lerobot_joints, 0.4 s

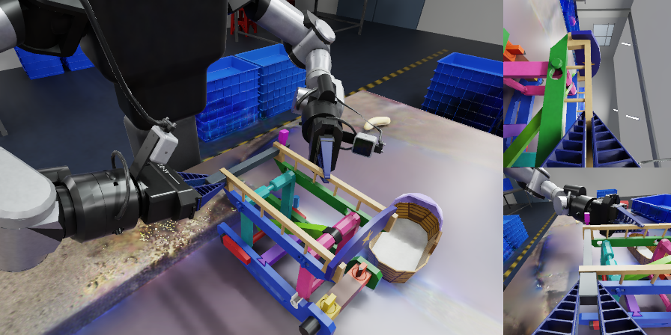R joints -57 -74 69 -87 12 -60 -18, 360 -102 205, -3 97 -24, 100 3 -4, 22. L joints -28 56 -46 -105 62 -11 9, 481 56 207, 72 -69 -3, 4 -1 100, 9. Camera 720 -321 550, -61 51 -60, 64 77 0
{"right_j1.pos": -56.8, "right_j2.pos": -74.1, "right_j3.pos": 68.7, "right_j4.pos": -87.1, "right_j5.pos": 11.9, "right_j6.pos": -59.8, "right_j7.pos": -18.2, "right_grip.pos": 21, "left_j1.pos": -28.1, "left_j2.pos": 56.1, "left_j3.pos": -45.8, "left_j4.pos": -104.8, "left_j5.pos": 61.9, "left_j6.pos": -11.2, "left_j7.pos": 9.1, "left_grip.pos": 9}

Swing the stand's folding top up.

{"right_j1.pos": -57.8, "right_j2.pos": -72.6, "right_j3.pos": 69.0, "right_j4.pos": -84.5, "right_j5.pos": 12.3, "right_j6.pos": -60.8, "right_j7.pos": -17.6, "right_grip.pos": 0, "left_j1.pos": -30.7, "left_j2.pos": 56.3, "left_j3.pos": -47.9, "left_j4.pos": -102.7, "left_j5.pos": 61.4, "left_j6.pos": -12.7, "left_j7.pos": 7.2, "left_grip.pos": 0}
